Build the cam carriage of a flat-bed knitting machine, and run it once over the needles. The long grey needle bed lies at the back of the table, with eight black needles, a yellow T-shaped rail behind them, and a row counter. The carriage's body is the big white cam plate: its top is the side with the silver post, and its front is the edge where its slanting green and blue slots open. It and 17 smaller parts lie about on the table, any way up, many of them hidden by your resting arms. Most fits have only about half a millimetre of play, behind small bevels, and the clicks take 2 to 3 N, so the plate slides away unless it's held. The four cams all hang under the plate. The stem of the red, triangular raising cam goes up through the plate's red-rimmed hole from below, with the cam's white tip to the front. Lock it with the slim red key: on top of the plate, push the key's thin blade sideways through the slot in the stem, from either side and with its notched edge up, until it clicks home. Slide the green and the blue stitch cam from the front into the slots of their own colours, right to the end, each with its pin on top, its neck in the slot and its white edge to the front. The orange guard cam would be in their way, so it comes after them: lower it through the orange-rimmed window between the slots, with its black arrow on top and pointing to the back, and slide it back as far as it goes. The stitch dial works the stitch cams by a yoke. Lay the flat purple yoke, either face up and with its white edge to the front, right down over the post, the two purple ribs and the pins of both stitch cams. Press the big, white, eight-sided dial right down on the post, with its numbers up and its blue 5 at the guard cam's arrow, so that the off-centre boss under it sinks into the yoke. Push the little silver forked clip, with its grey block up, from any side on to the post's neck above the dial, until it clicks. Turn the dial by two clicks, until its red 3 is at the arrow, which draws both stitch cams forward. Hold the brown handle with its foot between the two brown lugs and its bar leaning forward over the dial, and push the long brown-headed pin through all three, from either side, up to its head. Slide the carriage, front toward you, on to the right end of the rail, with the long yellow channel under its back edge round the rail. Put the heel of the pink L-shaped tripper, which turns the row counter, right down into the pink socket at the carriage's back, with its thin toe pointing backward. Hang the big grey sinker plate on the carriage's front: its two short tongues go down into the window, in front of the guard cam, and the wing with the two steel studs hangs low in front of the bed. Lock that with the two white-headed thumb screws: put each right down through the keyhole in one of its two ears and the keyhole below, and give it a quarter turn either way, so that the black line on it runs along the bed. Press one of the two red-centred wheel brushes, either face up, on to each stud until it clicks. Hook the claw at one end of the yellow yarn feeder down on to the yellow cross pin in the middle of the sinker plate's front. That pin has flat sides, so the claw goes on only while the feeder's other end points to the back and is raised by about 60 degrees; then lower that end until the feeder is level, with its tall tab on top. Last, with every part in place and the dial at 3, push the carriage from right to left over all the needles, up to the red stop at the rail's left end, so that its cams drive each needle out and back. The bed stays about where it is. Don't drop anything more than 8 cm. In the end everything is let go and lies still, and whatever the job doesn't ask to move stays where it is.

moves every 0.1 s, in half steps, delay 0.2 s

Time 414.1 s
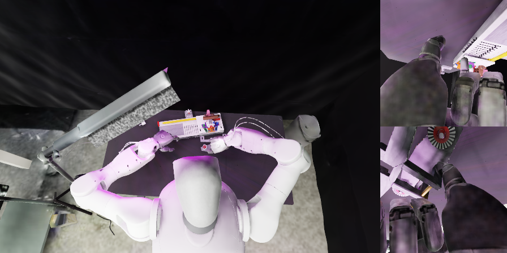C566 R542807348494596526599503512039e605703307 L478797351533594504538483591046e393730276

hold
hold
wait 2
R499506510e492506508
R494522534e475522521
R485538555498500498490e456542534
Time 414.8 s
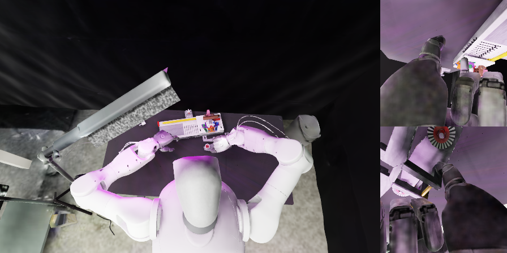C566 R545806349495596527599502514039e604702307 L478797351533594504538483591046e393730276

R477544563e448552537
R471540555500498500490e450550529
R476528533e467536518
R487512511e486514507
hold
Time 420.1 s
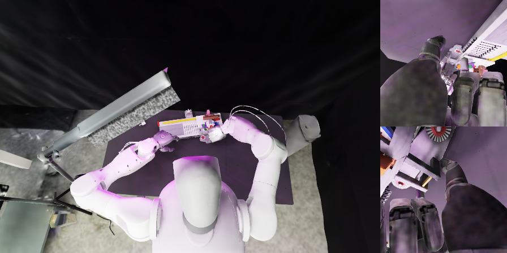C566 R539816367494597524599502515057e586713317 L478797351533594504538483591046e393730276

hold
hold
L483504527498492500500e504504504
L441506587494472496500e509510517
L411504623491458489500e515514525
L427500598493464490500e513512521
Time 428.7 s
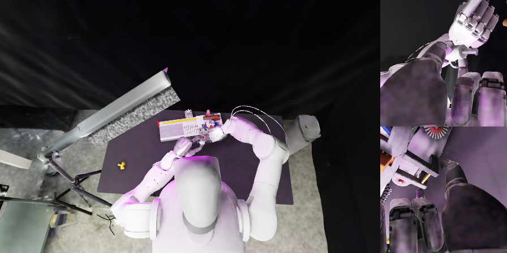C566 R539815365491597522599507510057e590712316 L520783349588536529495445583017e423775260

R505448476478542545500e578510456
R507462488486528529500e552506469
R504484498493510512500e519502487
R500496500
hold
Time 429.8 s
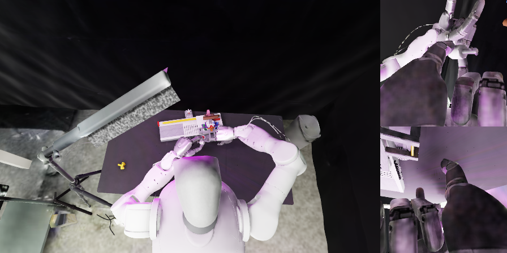C566 R539804359462592511588540473057e607715307 L520783349588536529495445583017e423775260

R495462526476548531500e536518470
R504456530470556534500e540520462
R518450533464560538500e547520454
R532446536460562540500e549520447
R548446533456564540500e549516439
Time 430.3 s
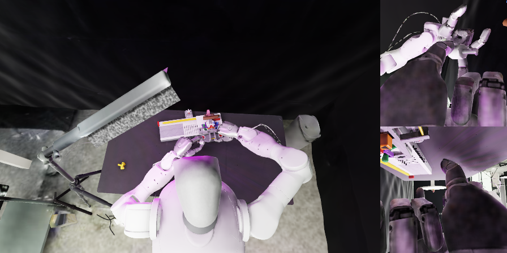C566 R538794365443582512555548432057e616719299 L520783349588536529495445583017e423775260

R561446525452562541500e548514432
R569448516450556543500e546510428
R574450504452550543500e542506426
R575450492452544541500e538502422
R569450482454536540500e532496422
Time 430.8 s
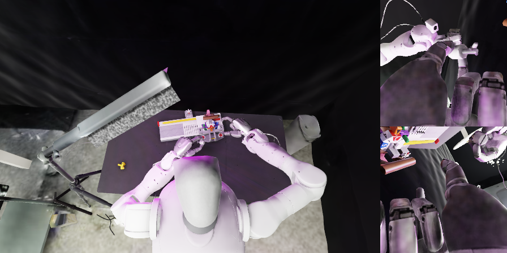C566 R551779372423561518492519402057e628722282 L520783349588536529495445583017e423775260

R560450473458528536500e526492425
R550450467462522534500e520488429
R542452462466516530500e516486435
R532454462471510526500e511484441
R524458463477508521500e507484448
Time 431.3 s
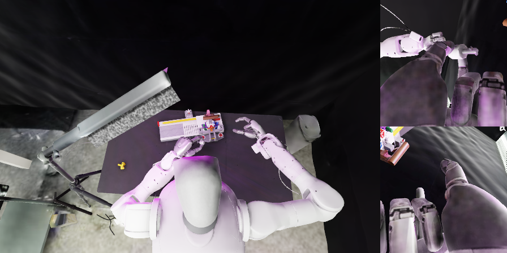C566 R567764366410539521467471410057e635721263 L520783349588536529495445583017e423775260

R516464467483504515500e504486458
R509474476487502511500e504490470
R507484486494502508500e501494484
R504494494e500498494
hold
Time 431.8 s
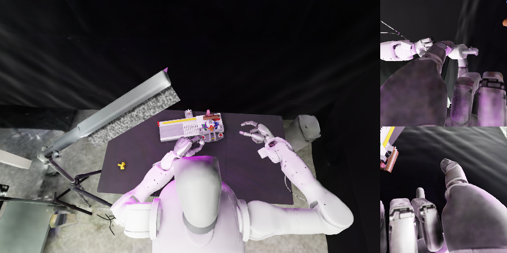C566 R571755358406528519469451419057e637718252 L520783349588536529495445583017e423775260

hold
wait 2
R488506501e500502508
R460524506494500504500e499510526
R424548506488502507500e495522548
R394566498483504509500e489534563
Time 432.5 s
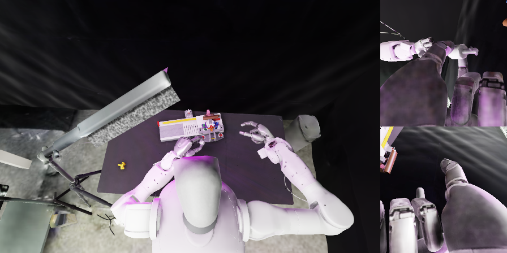C566 R569756358406527519469449419057e637718253 L520783349588536529495445583017e423775260

R377576487477506513500e482546569
R369576473475506515500e476556569
R374572461473506513500e471560561
R390560456475506511500e469558548
R414544459479506509500e474548533
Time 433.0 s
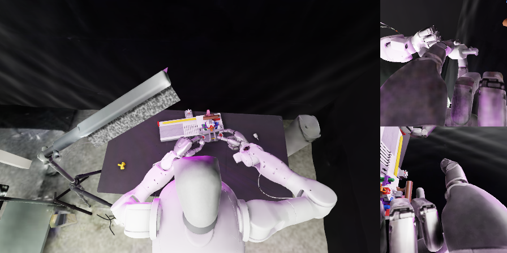C566 R540774355404521520471432432057e633728268 L520783349588536529495445583017e423775260

R449526473486504505500e483532519
R481510489e494512506
R496502498
hold
hold
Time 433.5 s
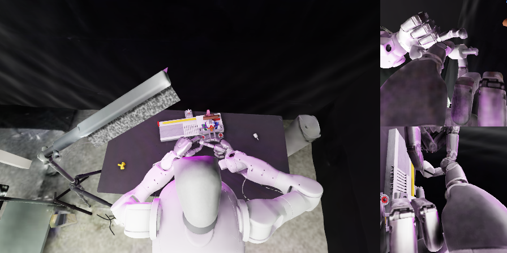C566 R525782348404518521473423442057e628737275 L520783349588536529495445583017e423775260

hold
R512500497e507494490
R536494492e517480473
R540492492e520476469
R522496497e509488484
R504498498
R500500500
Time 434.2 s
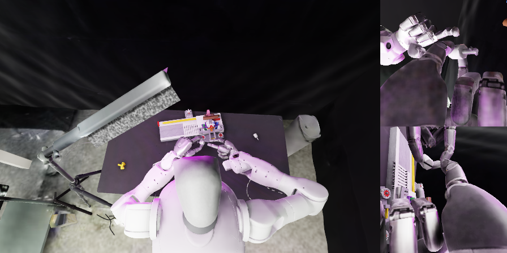C566 R531781347404518521473423443057e631734271 L520783349588536529495445583017e423775260

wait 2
L500498500e498498502
L500496502496502498490e494496508
L498494504490504495490e489492513
L498494502484506495490e483486517
L498494502480508495490e479482523
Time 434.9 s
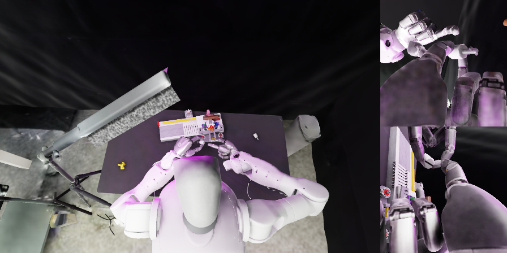C566 R531781347404518521473423443057e631734270 L520783349589536528495447585017e422774261

L496494502476508495490e475478525
L494494500472508495490e473474527
L492496500468508494490e470470528
L490498497466508494490e468466528
L486498495466510494490e469462526
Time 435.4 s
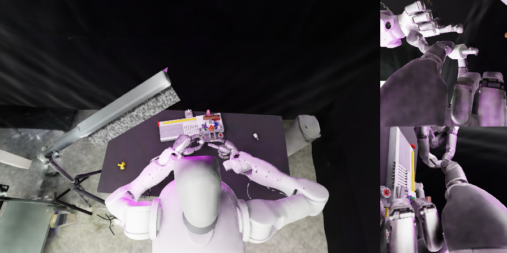C566 R531781347404518521473423443057e631734270 L519781350593535513499468595017e416768267

L484498495464510494490e469460524
L482500493462508496490e469458522
L478500491462506498490e469458518
L476498491464506496490e471458514
L476498491464504496490e473460513
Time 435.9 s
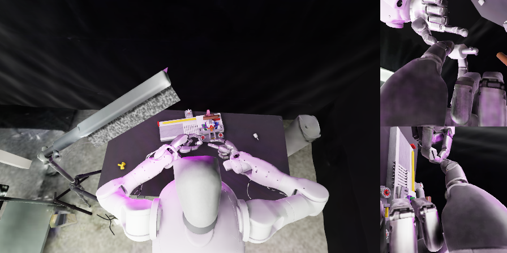C566 R531781347404518521473423443057e631734270 L515781348595530494506503600017e408758274

L476496491468504496490e475462509
L478494491472502496490e480466505
L480494493474502497490e482472503
L482496493480502497490e486476501
L486496495486500499490e490482501
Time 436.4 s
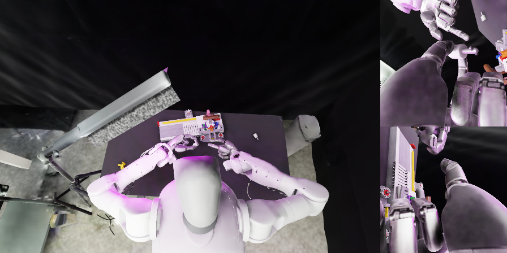C566 R531781347404518521473423443057e631734270 L510780345596522483510532594017e402749276

L492498498492500500490e494490500
Le498496500
hold
hold
hold
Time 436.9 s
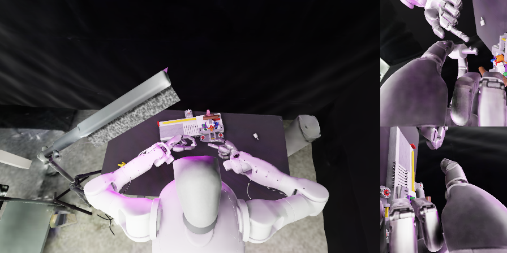C566 R531781347404518521473423443057e631734270 L507779345596519480510541591017e400746276

hold
R500496502504498500500e500500500
R500488506514496497500e500498500
R499476512525492491500e500498502
R497466516535486488500e500496502
R495460516545482486500e500496504
R493456514549480485500e500494504
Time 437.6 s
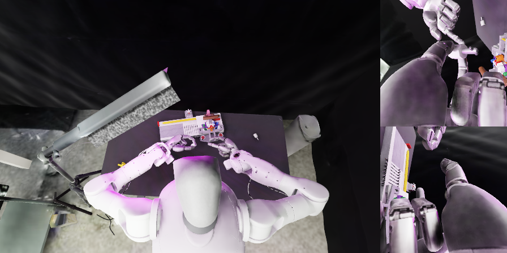C566 R531777348404520518473433431057e631734271 L507779345596519480510541591017e400746276

R490456507551478481500e500494504
R488458501553476479500e500494504
R488462495553474479500e500494504
R488470491549474479500e500494504
R491478489545476478500e500494502
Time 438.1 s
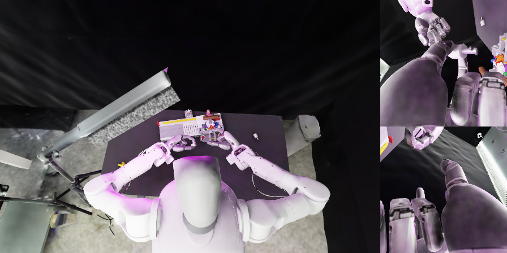C566 R528766350405529510483477404057e631732272 L507779345596519480510541591017e400746276

R493486490539478478500e500494502
R495492490531482482500e500496502
R496496492523488487500e500496500
R498498496512492493500e500498500
R500500498504496496500e500498500
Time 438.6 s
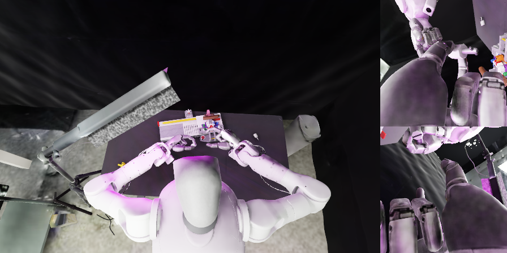C566 R526762347410544504503515401057e631731273 L507779345596519480510541591017e400746276

hold
hold
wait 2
R498500500502500498500e500500500
R492502498510496495500e498502504
R486504493519490489500e495504510
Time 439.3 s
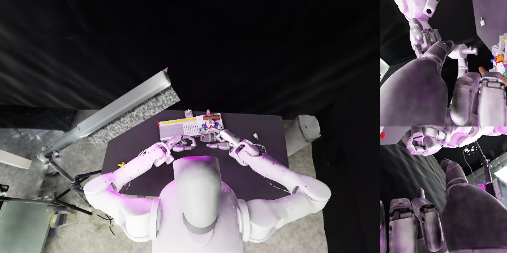C566 R526762346412547503506519402057e631731273 L507779345596519480510541591017e400746276

R478506491525484483500e493504516
R473510489531480480500e491506520
R471512488535478476500e489508521
R471516488539478474500e487508523
R470518490542476472500e487506525
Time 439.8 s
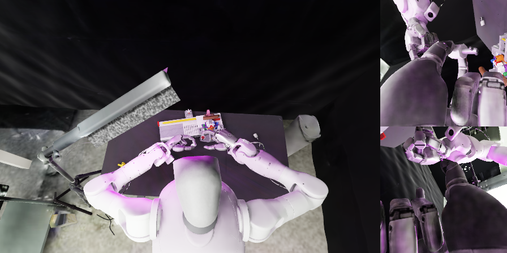C566 R521764344419558504523538410057e629732276 L507779345596519480510541591017e400746276

R472522493544476472500e485506527
R476524497544476472500e485506525
R478522501542478472500e485504525
R482520503537480474500e485504523
R486518503533484478500e487504519
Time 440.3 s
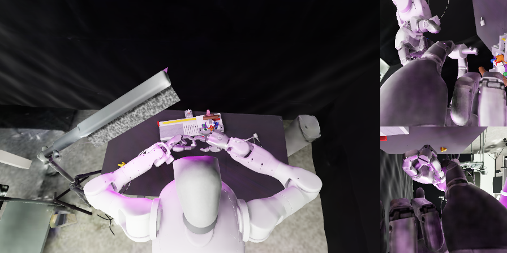C566 R514770342435575515553558438057e625734283 L507779345596519480510541591017e400746276

R488514505529488482500e489502515
R492510506521490485500e491502514
R496504504512494493500e496500508
R498500502506498498500e498500504
hold
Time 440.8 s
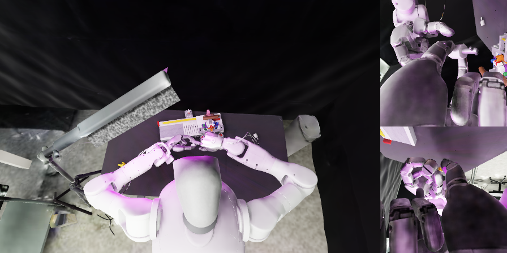C566 R511774343446580527570560461057e623734287 L507779345596519480510541591017e400746276

hold
hold
hold
R498504502500502498489
R496508502500502496489
R496506500500502498495
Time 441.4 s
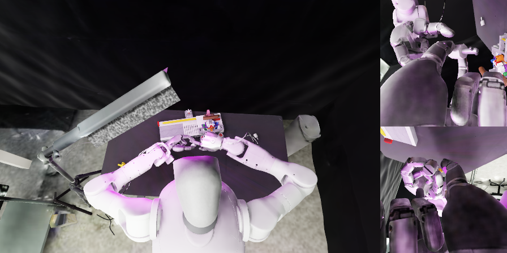C566 R511775344447580528570560462055e622734287 L507779345596519480510541591017e400746276

R496504500500502500492
R498506500500502498491
R498508500
R496508500
R496506500
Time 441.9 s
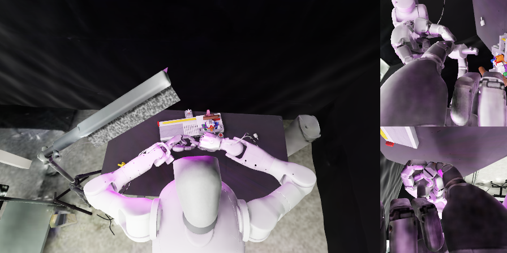C566 R510776344449580530571559461038e622735288 L507779345596519480510541591017e400746276

R498504502
R498506502
R496506502
R496506502
R496506502
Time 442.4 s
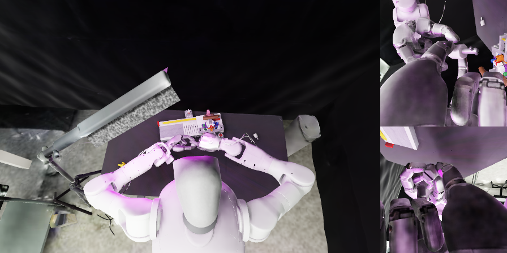C566 R510777344449581530571559461038e621735289 L507779345596519480510541591017e400746276

R496506502
R498504500e498492508
R498502500500500500463e500490506
R500500502500500500463
R500500500500500500485
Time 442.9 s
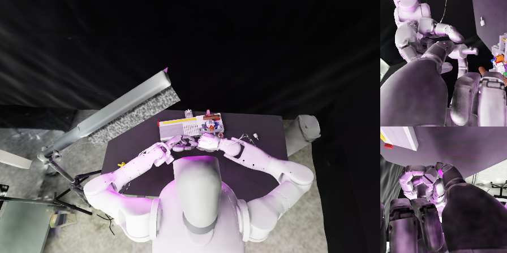C566 R509779345449581530571559461028e620735290 L507779345596519480510541591017e400746276

R500500500500500500485
R500500500500500500485
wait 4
L500500500500500500524
L500500500500500500524
L500500500500500500518
hold
hold
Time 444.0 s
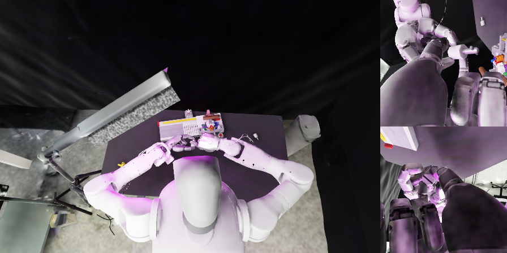C566 R509779345449581530571559461018e620735290 L507779345596519480511541591035e399745276

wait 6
L478496505e492490494
L435488515e475470481
L427484516e473466479
L461490510e487482489
L492498502
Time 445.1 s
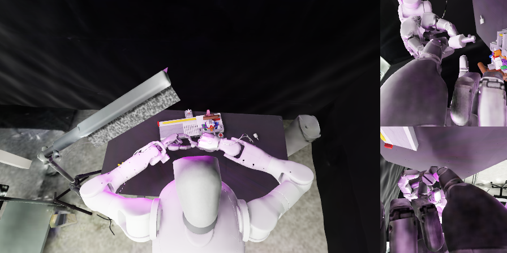C566 R509779345449581530571559461018e620735290 L499778346596519480511541591036e397743274

hold
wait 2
R504502504502498498490e500494504
R515510519506490492490e495480514
R534516536511480485490e493462524
R555518551515474479490e490448530
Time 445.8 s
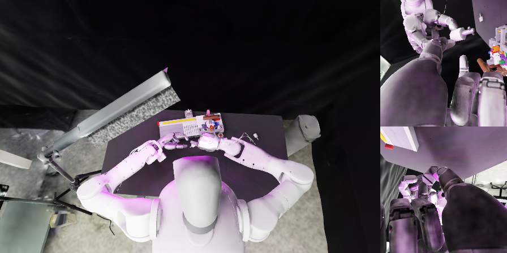C566 R510780346450581530572558463018e620733291 L496777347596519480510541591036e396741273

R579514564519472473490e488436529
R596502571522472467490e489430525
R602490572522476467490e489434519
R591484559517482473490e491446512
R558488535511490483490e494466506
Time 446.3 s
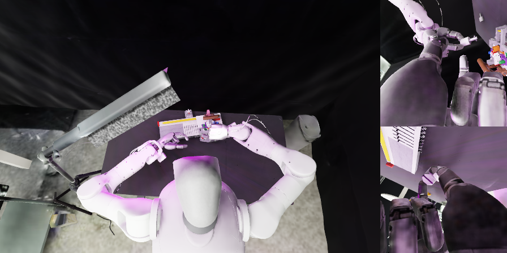C566 R530783361463587533590542491018e618719297 L496777347596519480510541591036e396741273

R521494513504496494490e498486502
hold
hold
hold
hold
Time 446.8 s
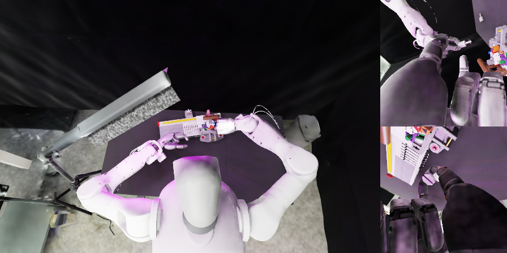C566 R540781368469588536594533500018e615712300 L496777347596519480510541591036e396741273

R496508504500500498490e494500508
R483526517502498492490e475500525
R466544530507494484490e449502545
R450558537509488480490e427502558
R440562543511486479490e411504561
R432556540515486479490e405506555
R432546534517484481490e412506543
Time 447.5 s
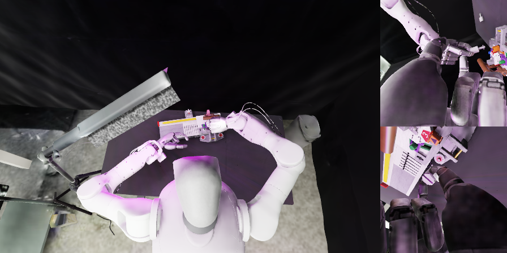C566 R532791375478589540597521507018e604712308 L496777347596519480510541591036e396741273

R442532527515486485490e426506530
R463518516509492490490e453504516
R486506505e482502505
hold
hold
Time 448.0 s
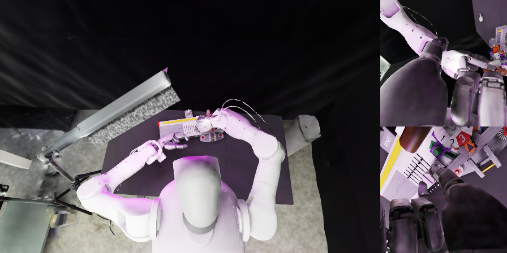C566 R519799382485587548598507518018e586714317 L496777347596519480510541591036e396741273

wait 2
R502504500498500506490
R502506498493500512490
R502506498493500510490
Re488490503
Re488486503
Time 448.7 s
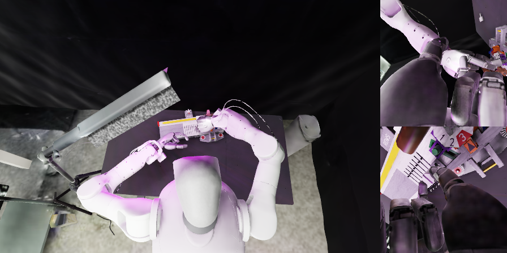C566 R519800382481587546598512518018e586715317 L496777347596519480510541591036e396741273

hold
hold
hold
hold
hold
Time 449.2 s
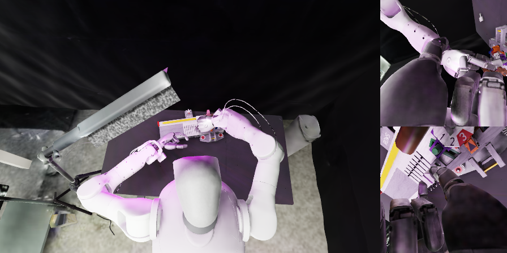C566 R519801382480587545597513518018e585715318 L496777347596519480510541591036e396741273

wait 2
R500504500498498500490
R500506500496496502490
R498506498
R498506500
R500508500e486494503
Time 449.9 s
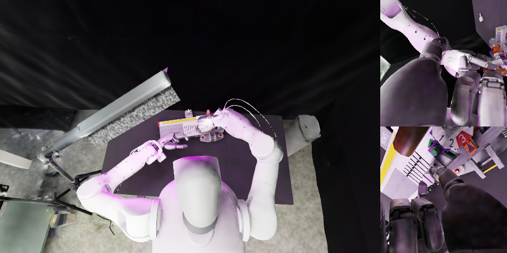C566 R519801382479588543597514519018e584715318 L496777347596519480510541591036e396741273

R500506500e486490503
R500504500
R500506500
R500508498
R500510498
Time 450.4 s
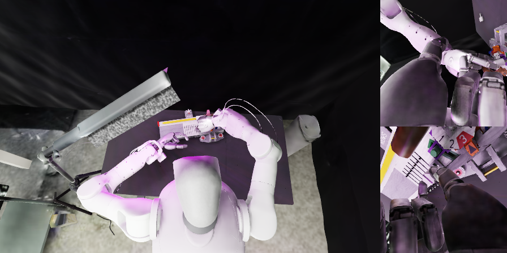C566 R519802383479588543597514520017e582715318 L496777347596519480510541591036e396741273

R500512496
R500514494
R502516494
R502518492
R502520492
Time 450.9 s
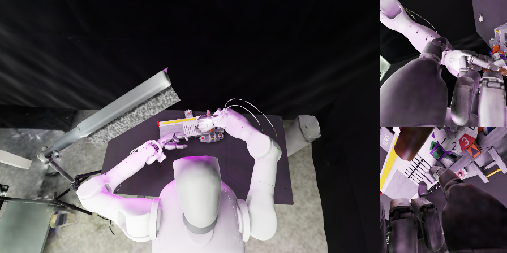C566 R519802384478587544597515519017e582715318 L496777347596519480510541591036e396741273

R502520492
R503520490
R503518488
R503518488
R503518488
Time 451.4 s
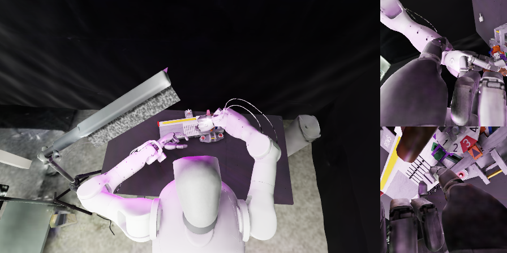C566 R519803384477587545597516519017e582716318 L496777347596519480510541591036e396741273

R503518488498496496490
R503518488498496496490
R503518488
R503518488
R503518488
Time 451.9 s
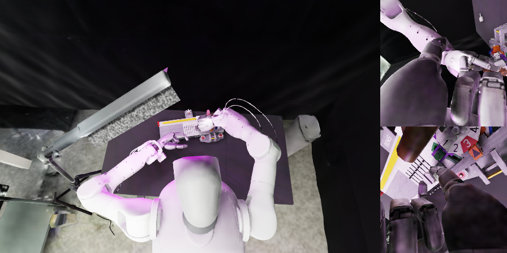C566 R519803384477586545597516519017e582716318 L496777347596519480510541591036e396741273

R503518488
R503518488
R503518488
R502512492
R502504494498500498490
R502498494500500500490
R500494496502498502490
R502490494507492510490
R505488488511488517490
R504494492505494510490
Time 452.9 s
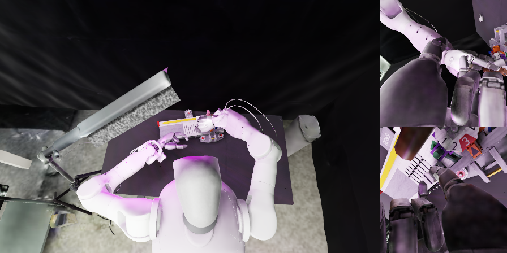C566 R518802383475586545596517521017e583716318 L496777347596519480510541591036e396741273

hold
hold
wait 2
R500502500506500502490
R500506500510502507490
R502508500506502504490
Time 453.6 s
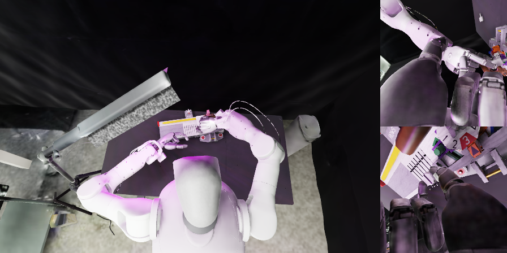C566 R519801382468582548594522526017e586716317 L496777347596519480510541591036e396741273

R502508500
R500504500
R500506500
R500508500
R500508500
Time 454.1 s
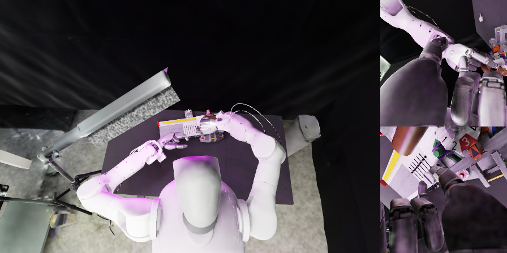C566 R519802382466579551594523526017e587717317 L496777347596519480510541591036e396741273

R502510498
R502512498
R502514496
R502514494
R504516494
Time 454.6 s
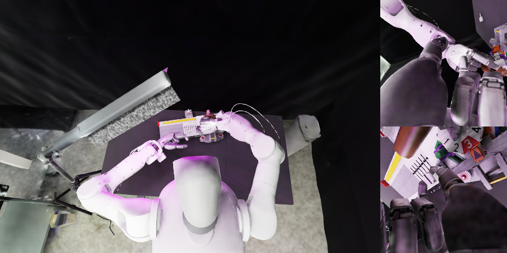C566 R519802383465578552594525525017e587718317 L496777347596519480510541591036e396741273

R504518494
R504520492
R504520492
R505520490
R505520490
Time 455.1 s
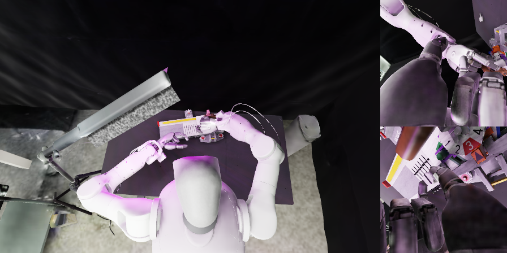C566 R518803384465578552593525525017e586718317 L496777347596519480510541591036e396741273

R505520490
R505520490
R505520490
R505520488
R505520488
R505518488
R505518488
R507518488
R505520488
R505520488
R505518488
R505514490
R504508494498498498490
R502502494
R500498496500500498490
R502496498506502500490
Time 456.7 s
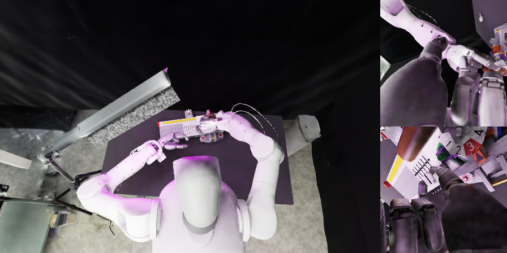C566 R518803384465578552593526525017e586718317 L496777347596519480510541591037e396741273

R502492498510502503490
R504490496516502501490
R504490494520502501490
R504496496512500501490
R504496500e464472506
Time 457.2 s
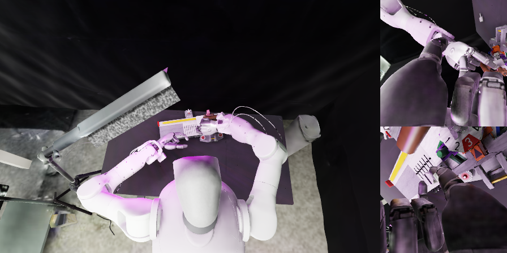C566 R519802382465572559593525526017e587714317 L496777347596519480510541591037e396741273

hold
hold
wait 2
R498504500504506502490
R496506500508512504490
R498508500506506502490
